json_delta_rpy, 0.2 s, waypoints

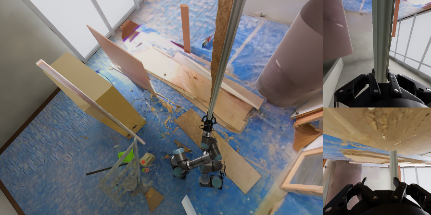R 471 -75 221, 98 -9 -19, 9 100 -1, 88. L 565 -11 975, 94 2 35, -2 100 1, 39. Camera -1 7 2595, 30 25 -92, 25 -95 -17

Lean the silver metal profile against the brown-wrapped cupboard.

{"right": {"position": {"x": -0.9, "y": -0.4, "z": 2.0}, "rotation": {"roll": 0.3, "pitch": 0.0, "yaw": -0.7}}, "left": {"position": {"x": 22.2, "y": 99.9, "z": -2.0}, "rotation": {"roll": 0.0, "pitch": 0.0, "yaw": 8.4}, "grip": 0.00}}
